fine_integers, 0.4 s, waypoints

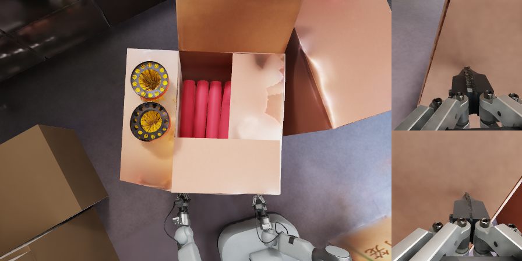R 396 -34 413, 97 -6 -25, 3 -95 32, 0. L 522 400 412, 85 -17 -49, 3 -93 37, 0. Camera 723 268 1794, 8 -2 -100, -24 -97 0
39602,-3430,41316,22936,3178,17504,0,52164,39974,41159,24493,3057,13698,0

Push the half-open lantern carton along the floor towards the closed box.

38703,-3034,40898,22971,3236,17454,0,51279,40537,40476,24664,3143,13527,0
